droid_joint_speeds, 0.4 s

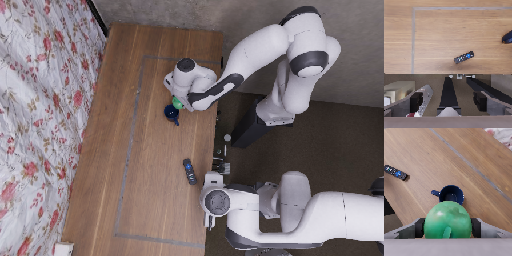R joints 9 2 -2 -141 15 151 -10, 505 -190 199, 14 14 -98, 75 -66 1, 65. L joints 1 -39 0 -159 0 120 46, 330 256 311, 1 0 -100, 0 -100 0, 78. Camera 402 221 1252, 2 -25 -97, -100 -9 0

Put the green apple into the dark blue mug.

[0.00, 0.09, 0.03, 0.10, 0.03, 0.00, -0.04, 0.22, 0.00, 0.00, 0.00, 0.00, 0.00, 0.00, 0.00, 0.00]
